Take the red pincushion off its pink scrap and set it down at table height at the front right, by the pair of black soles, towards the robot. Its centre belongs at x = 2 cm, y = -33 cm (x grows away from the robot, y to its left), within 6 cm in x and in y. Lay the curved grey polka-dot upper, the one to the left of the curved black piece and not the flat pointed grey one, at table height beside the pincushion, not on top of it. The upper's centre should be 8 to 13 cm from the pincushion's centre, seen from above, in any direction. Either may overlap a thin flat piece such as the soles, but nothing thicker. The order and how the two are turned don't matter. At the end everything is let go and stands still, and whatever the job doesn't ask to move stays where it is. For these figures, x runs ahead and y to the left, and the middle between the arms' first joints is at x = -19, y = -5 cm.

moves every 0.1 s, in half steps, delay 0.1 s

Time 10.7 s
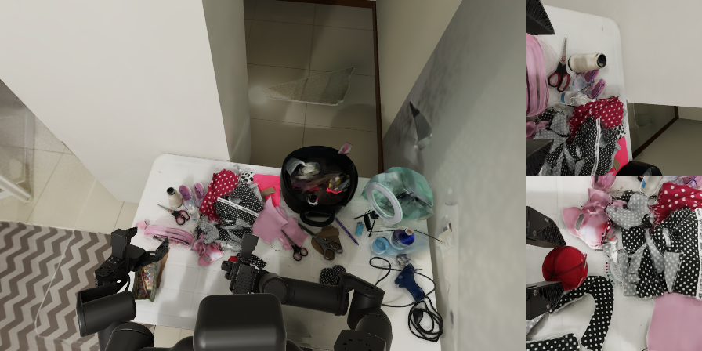C562 R473793314477591534594530482040e569737270 L410757337527557577594501467108e408747217

R566496475500492500490
R566498475500492500490
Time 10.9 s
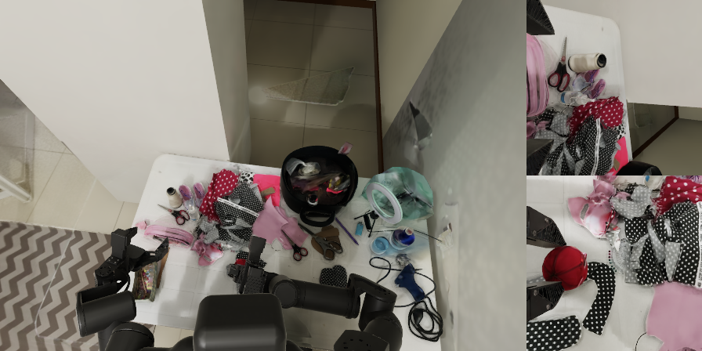C562 R480792312476591534594530485040e577734268 L410757337527557577594501467108e408747217

R568498475500492500490
R566498473500490500490
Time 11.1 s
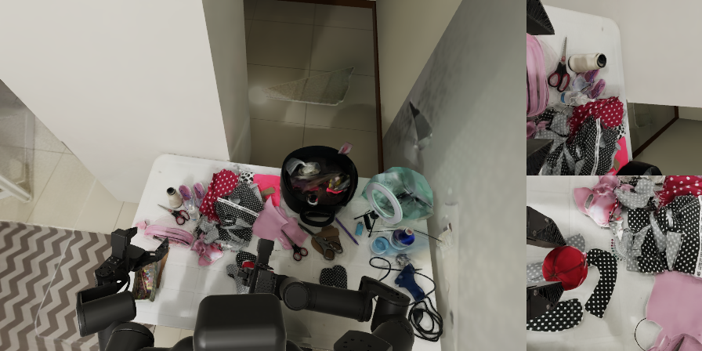C562 R486792309475591533594530488040e584731265 L410757337527557577594501467108e408747217

R568498475500490500490
R568500475500492500490
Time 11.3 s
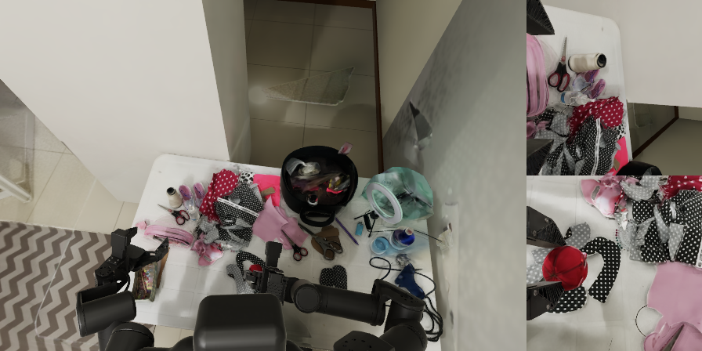C562 R493792306473591532595531491040e591727262 L410757337527557577594501467108e408747217

R568500475500492498490
R568502473498492498490
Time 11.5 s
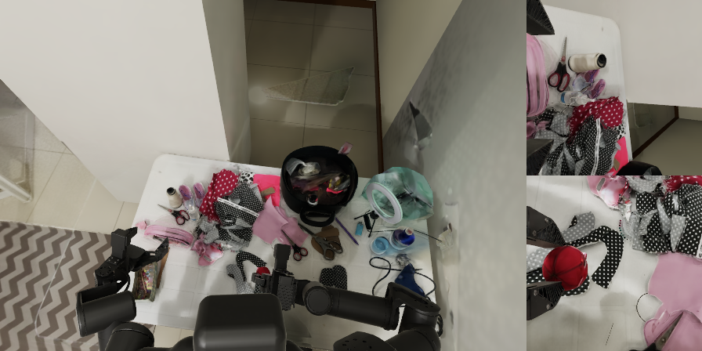C562 R499792304473591531595531494040e597722259 L410757337527557577594501467108e408747217

R566502475500492500490
R568502475500492500490
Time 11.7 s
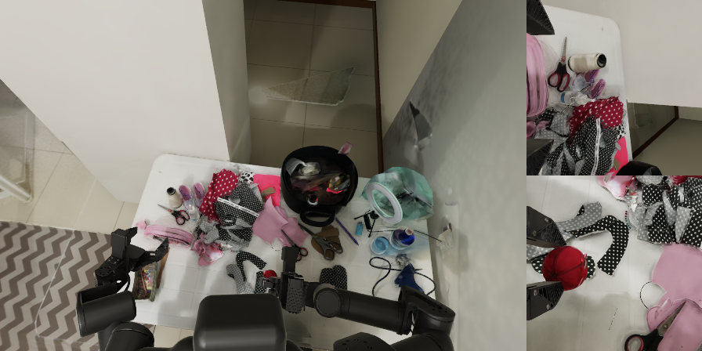C562 R506792301472591530595531497040e602716255 L410757337527557577594501467108e408747217

R570504473500490498490
R570504475500490498490
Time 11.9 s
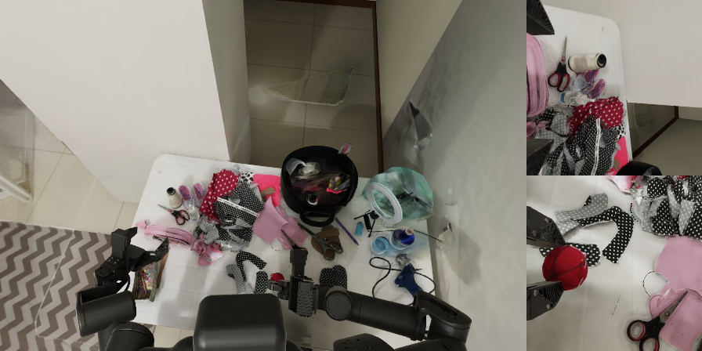C562 R512792299470591529595531500040e607710251 L410757337527557577594501467108e408747217

R568506475500490498490
R568508475500490498490
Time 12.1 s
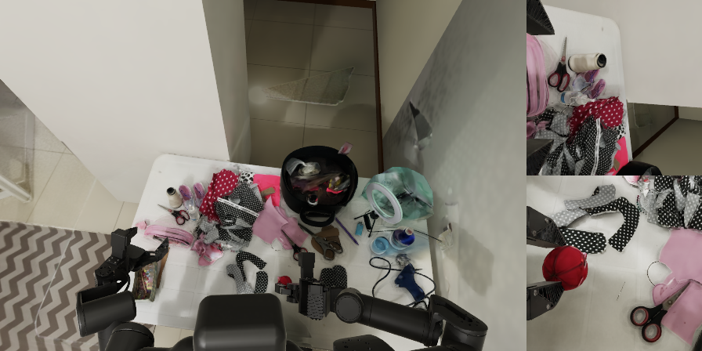C562 R517792297470591528595531503040e610705249 L410757337527557577594501467108e408747217

R570510473500490500490
R569510471500490500490
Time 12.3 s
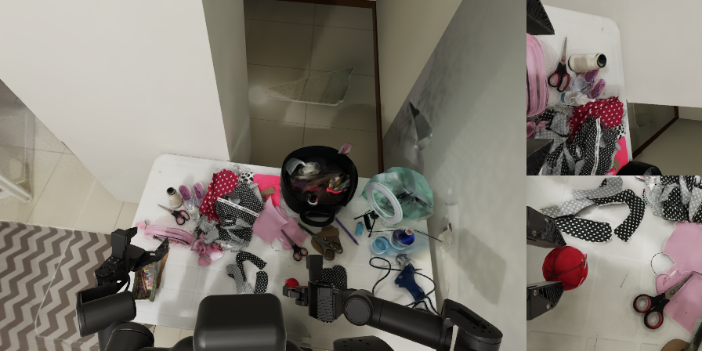C562 R525793294468591527595531507040e614697244 L410757337527557577594501467108e408747217

R571514471498490498490
R569516471498490496490
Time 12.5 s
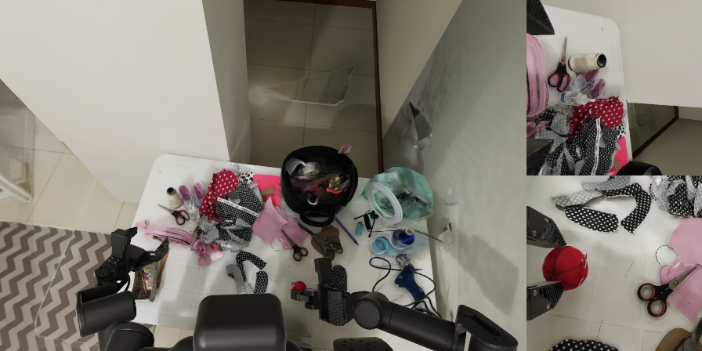C562 R531794292466591526594532511040e616690240 L410757337527557577594501467108e408747217

R572520473500490496490
R568522471500488498490
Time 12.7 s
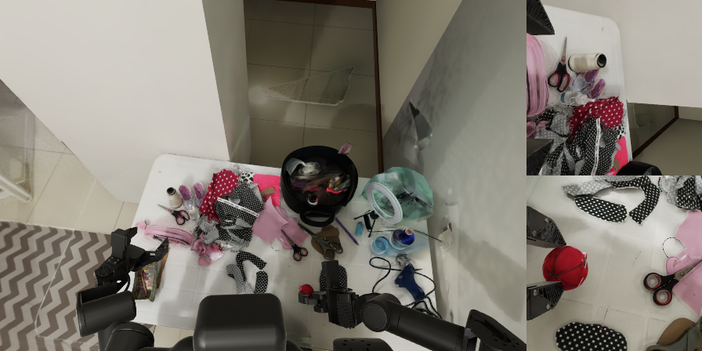C562 R538795289466591525594531515040e617685237 L410757337527557577594501467108e408747217

R569528471498488498490
R566530473498488498490
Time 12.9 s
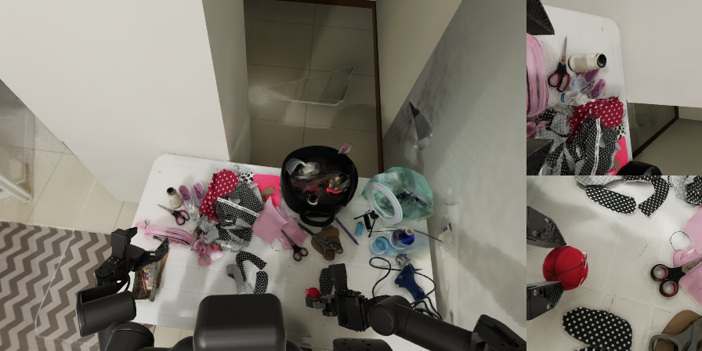C562 R544797287465591523593531520040e617681235 L410757337527557577594501467108e408747217

R544522482498494498490
R535522485498494498490
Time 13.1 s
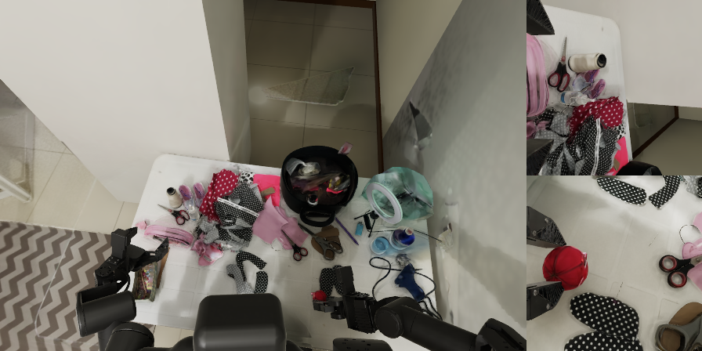C562 R549799285464591522592531523040e617679234 L410757337527557577594501467108e408747217

R529524485498490500490
R533526485498492498490
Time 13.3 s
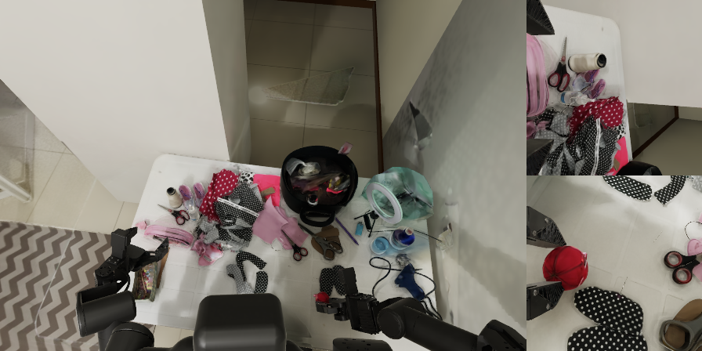C562 R552801284463591521592531526040e617678233 L410757337527557577594501467108e408747217

R525520487500494498490
R519520490500494500490
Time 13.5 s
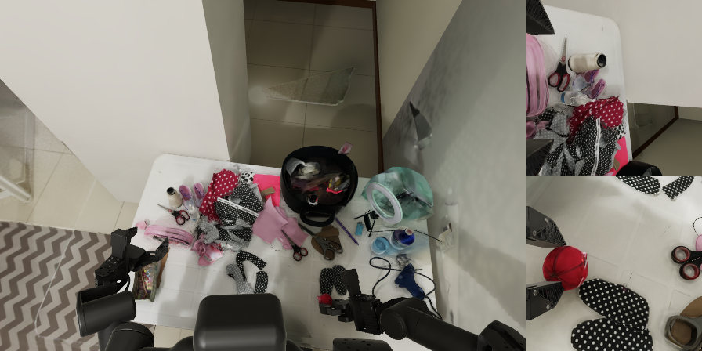C562 R555803283463591520591530528040e617678233 L410757337527557577594501467108e408747217

R513518493498494500490
R512518495
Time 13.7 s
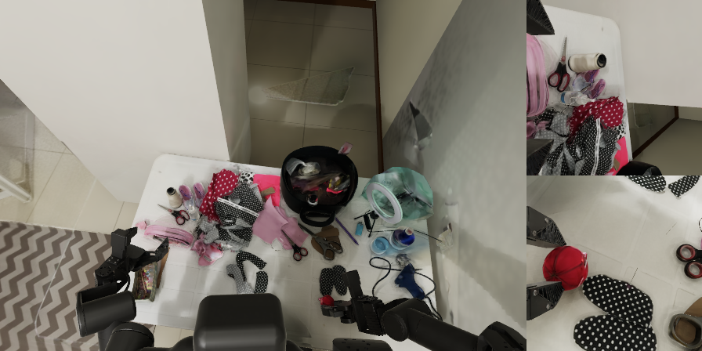C562 R556805282463591519590530530040e617678233 L410757337527557577594501467108e408747217

R506514495500496500490
R506514495
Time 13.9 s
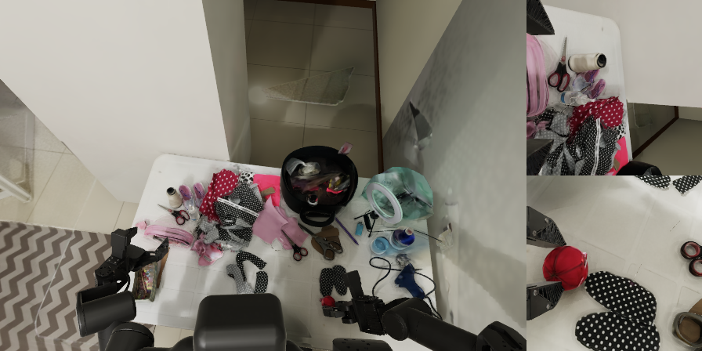C562 R557806281463591518590530531040e617679233 L410757337527557577594501467108e408747217

R506514495498496500490
R506514495
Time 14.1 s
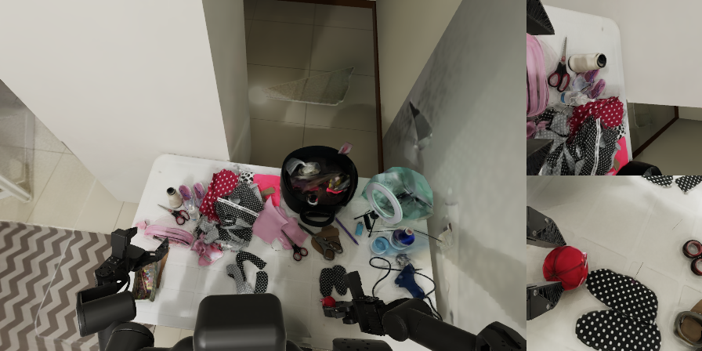C562 R558808281463591518590530532040e617680234 L410757337527557577594501467108e408747217

R504508498
hold
